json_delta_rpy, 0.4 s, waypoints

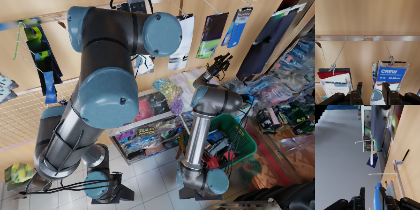R 760 -523 370, 21 -61 76, 94 33 0, 27. L 409 74 759, 80 28 -53, 33 -95 0, 38. Camera -97 7 1092, 54 -2 -84, -3 -100 1

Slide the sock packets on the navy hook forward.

{"right": {"position": {"x": -6.1, "y": -2.2, "z": 1.2}, "rotation": {"roll": 0.0, "pitch": -0.2, "yaw": 0.0}, "grip": 0.30}, "left": {"position": {"x": -0.2, "y": 0.0, "z": 0.1}, "rotation": {"roll": 0.0, "pitch": 0.1, "yaw": 0.0}, "grip": 0.44}}
